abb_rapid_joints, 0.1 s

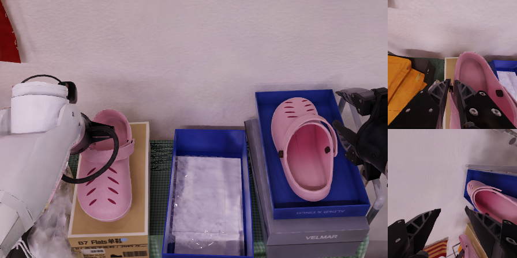R joints -36 -72 88 -90 123 7 -75, 650 -194 316, 88 29 -37, -36 -7 -93, 60. L joints -24 -68 45 -42 -146 51 17, 696 255 178, 54 0 -84, 2 -100 1, 14. Camera 177 40 861, 62 0 -78, 1 -100 0
T_ROB_R: MoveAbsJ [-36.0,-72.1,87.7,-90.1,123.3,7.0,-74.7], vmax, fine, tool0;
T_ROB_R: g_MoveTo 59.6;
T_ROB_L: MoveAbsJ [-24.3,-68.4,44.9,-41.8,-145.9,51.1,17.4], vmax, fine, tool0;
T_ROB_L: g_MoveTo 14.3;

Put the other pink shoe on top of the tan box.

T_ROB_R: g_MoveTo 59.9;
T_ROB_L: MoveAbsJ [-23.3,-69.0,45.4,-40.9,-145.9,50.8,16.7], vmax, fine, tool0;
T_ROB_L: g_MoveTo 0.0;
